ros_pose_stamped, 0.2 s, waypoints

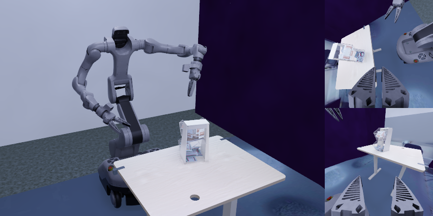R 369 -183 67, 70 54 -47, 61 -79 0, 119. L 476 281 288, 28 -38 -88, -92 13 -36, 21. Base. Camera 2126 -763 893, -84 42 -34, 45 89 0
right_pose: {position: {x: 0.3687, y: -0.1831, z: 0.0667}, orientation: {x: -0.813, y: -0.277, z: -0.485, w: 0.166}}
right_gripper: {position: 0.1191}
left_pose: {position: {x: 0.4762, y: 0.2812, z: 0.2878}, orientation: {x: 0.611, y: -0.753, z: 0.246, w: 0.012}}
left_gripper: {position: 0.0208}
base: {forward: 0.0000, left: 0.0000, turn_left: 0.000}

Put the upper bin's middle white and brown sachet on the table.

right_pose: {position: {x: 0.3685, y: -0.1821, z: 0.0664}, orientation: {x: -0.813, y: -0.278, z: -0.485, w: 0.165}}
left_pose: {position: {x: 0.4763, y: 0.2805, z: 0.2885}, orientation: {x: 0.611, y: -0.753, z: 0.245, w: 0.015}}
left_gripper: {position: 0.0202}
base: {forward: 0.0186, left: -0.0050, turn_left: -0.008}
